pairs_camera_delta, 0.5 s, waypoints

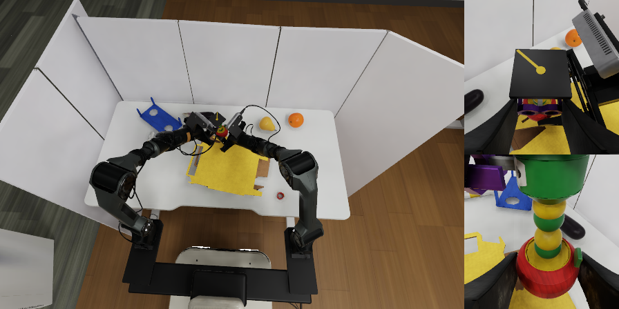R -44 -103 1092, -70 -32 64, 58 -77 25, 58. L -88 -116 1004, 65 -30 69, 69 63 -37, 43. Camera 1067, 1 -46 -89

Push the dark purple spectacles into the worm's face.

R: position x=+0 y=+0 z=+0 rotation rx=+0.0 ry=-0.1 rz=+0.0 grip=-11 | L: position x=-1 y=+0 z=+2 rotation rx=+0.0 ry=-0.5 rz=+0.2 grip=+13
